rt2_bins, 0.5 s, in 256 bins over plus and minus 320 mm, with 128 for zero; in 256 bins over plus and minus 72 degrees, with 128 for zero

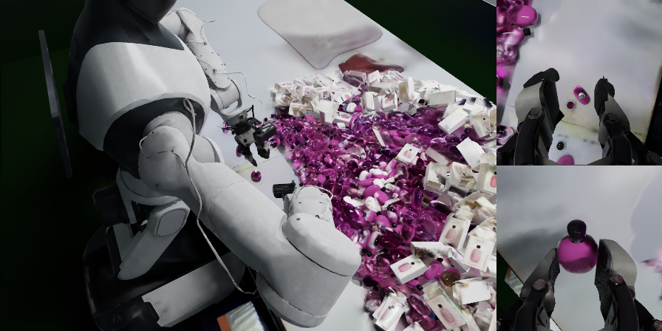R 242 -315 70, 4 21 -98, 94 -35 -4, 37. L 261 -78 142, 20 -67 -72, -97 -26 -3, 34. Camera -25 -573 919, 25 52 -82, 90 -45 0

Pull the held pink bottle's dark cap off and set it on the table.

0 134 138 130 193 104 90 255 127 85 133 128 127 123 180
